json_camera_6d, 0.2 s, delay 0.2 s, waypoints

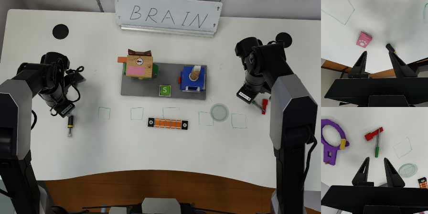R 298 -41 924, 20 32 92, -64 76 -12, 44. L -324 2 919, -15 31 94, 74 67 -10, 65. Camera 951, 0 -17 -99
{"right": {"position": [0.298, -0.041, 0.924], "rotation": [0.741, 0.567, -0.360, -0.640, 0.759, -0.122], "gripper": 0.044}, "left": {"position": [-0.324, 0.002, 0.919], "rotation": [0.657, -0.679, 0.329, 0.739, 0.666, -0.102], "gripper": 0.065}}

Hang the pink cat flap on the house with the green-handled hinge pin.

{"right": {"position": [0.298, -0.041, 0.923], "rotation": [0.745, 0.563, -0.358, -0.636, 0.762, -0.124], "gripper": 0.045}, "left": {"position": [-0.334, -0.016, 0.922], "rotation": [0.827, -0.460, 0.323, 0.521, 0.844, -0.130], "gripper": 0.065}}
